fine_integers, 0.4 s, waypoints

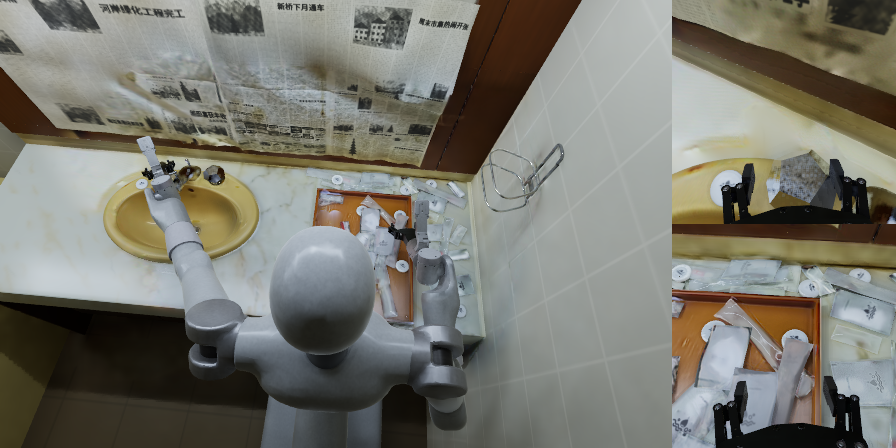R 458 -212 118, 78 14 -61, 15 -99 -2, 71. L 629 669 89, 69 53 -50, 58 -81 -5, 71. Camera -127 -16 1193, 47 2 -88, 9 -100 2
45757,-21230,11818,-27324,-1940,-13460,7060,62866,66851,8852,-23470,-7168,-13259,7060

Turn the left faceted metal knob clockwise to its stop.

45757,-21230,11818,-27324,-1940,-13460,7060,60957,66812,8076,-23892,-7324,-12352,7060
